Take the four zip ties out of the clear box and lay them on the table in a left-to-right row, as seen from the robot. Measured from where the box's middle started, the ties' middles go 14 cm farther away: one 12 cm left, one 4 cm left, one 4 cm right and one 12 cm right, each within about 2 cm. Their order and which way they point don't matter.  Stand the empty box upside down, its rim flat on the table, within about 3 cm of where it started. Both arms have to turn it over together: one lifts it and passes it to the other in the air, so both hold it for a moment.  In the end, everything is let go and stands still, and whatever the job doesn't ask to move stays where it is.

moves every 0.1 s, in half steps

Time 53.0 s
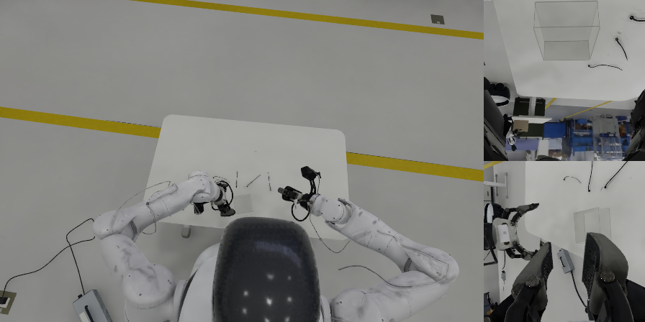C565 R545784351435555553566575504028e635712265 L495811346541591506483501599120e406732297

hold
hold
hold
hold
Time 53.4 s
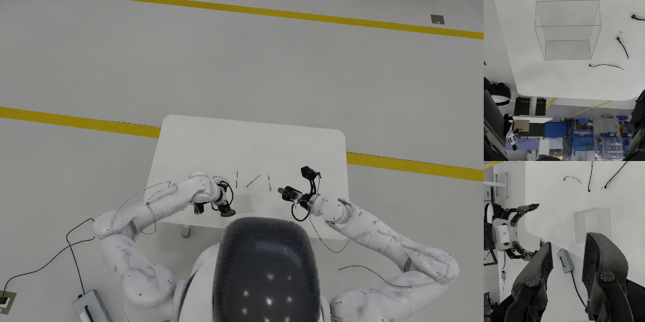C565 R545784351435555553566575504028e635712265 L495811346541591506484501599120e406732297

hold
hold
hold
hold
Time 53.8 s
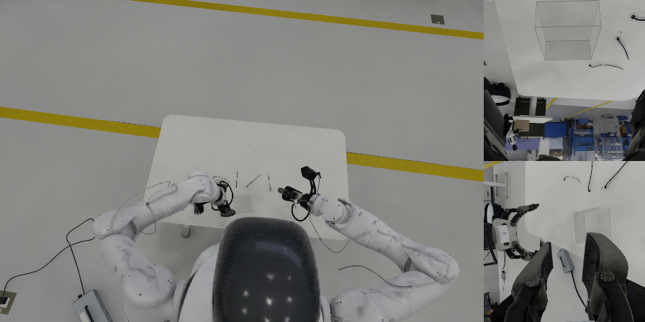C565 R545784351435555553566575504028e635712265 L495811346541591506484501599120e406732297

hold
hold
hold
hold
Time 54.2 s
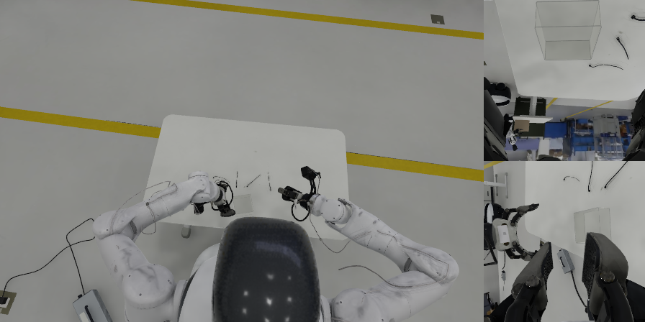C565 R545784351435555553566575504028e635712265 L495811346541591506484501599120e406732297

done
